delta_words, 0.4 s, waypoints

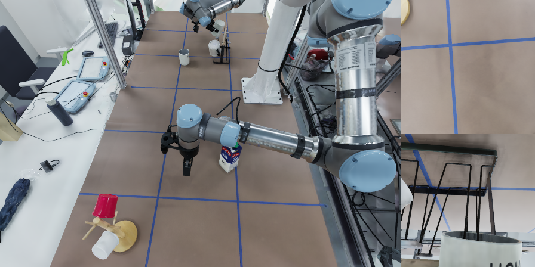R 138 842 1628, 88 47 -4, 5 0 100, 81. L -47 776 396, -4 100 -3, 11 4 99, 88. Camera 1028, 0 81 58, 100 0 0

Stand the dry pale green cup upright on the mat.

R left 74 up 46 near 94 tipaway 6 cw 7 tipleft 32 close 40
